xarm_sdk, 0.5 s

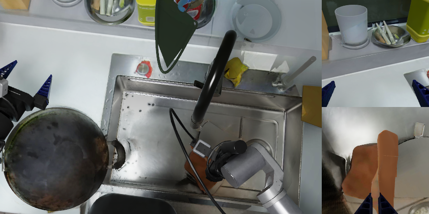R 275 -219 129, 7 27 -96, 90 -43 -5, 9. L 436 314 424, 92 -27 -29, -27 -96 2, 103. Camera 166 -64 1448, 20 2 -98, 12 -99 0
right.set_servo_cartesian([275.1, -218.5, 128.6, -176.9, -16.2, 63.6])
right.set_gripper_position(76)
left.set_servo_cartesian([435.5, 313.8, 424.4, 176.5, -73.2, -12.6])
left.set_gripper_position(850)

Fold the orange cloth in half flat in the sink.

right.set_servo_cartesian([236.6, -201.5, 99.5, -173.5, -15.9, 62.7])
right.set_gripper_position(0)
